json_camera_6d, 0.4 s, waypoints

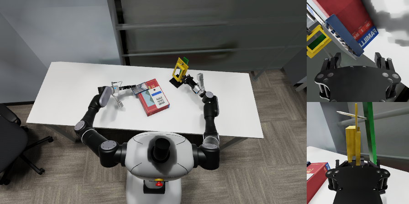R 243 -205 1366, -60 -69 40, 79 -43 44, 9. L -171 -125 1382, 74 -21 64, -66 1 76, 66. Camera 1258, 2 -45 -89
{"right": {"position": [0.243, -0.205, 1.366], "rotation": [0.136, -0.579, -0.804, 0.788, -0.428, 0.442], "gripper": 0.009}, "left": {"position": [-0.171, -0.125, 1.382], "rotation": [0.162, 0.978, 0.129, -0.655, 0.008, 0.755], "gripper": 0.066}}

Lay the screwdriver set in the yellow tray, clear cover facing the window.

{"right": {"position": [0.209, -0.186, 1.328], "rotation": [0.210, -0.642, -0.738, 0.694, -0.433, 0.574], "gripper": 0.000}, "left": {"position": [-0.173, -0.102, 1.374], "rotation": [0.385, 0.911, -0.148, -0.328, 0.285, 0.901], "gripper": 0.066}}
